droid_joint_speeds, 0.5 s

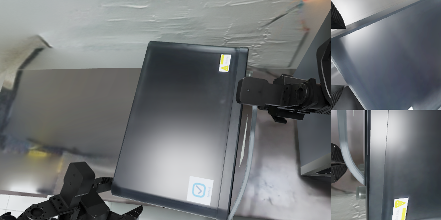R joints 96 -167 -83 -101 -78 65 -19, 416 91 233, 33 29 -90, 94 -12 31, 0. L joints 118 56 68 -126 53 5 -30, 168 398 226, 33 -50 -80, -60 -77 23, 88. Camera 153 196 883, 33 19 -92, 8 -98 -18

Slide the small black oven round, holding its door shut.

[0.02, 0.00, -0.03, 0.02, 0.04, 0.03, 0.02, 1.00, 0.00, -0.03, 0.02, 0.00, 0.01, 0.00, -0.02, 0.13]
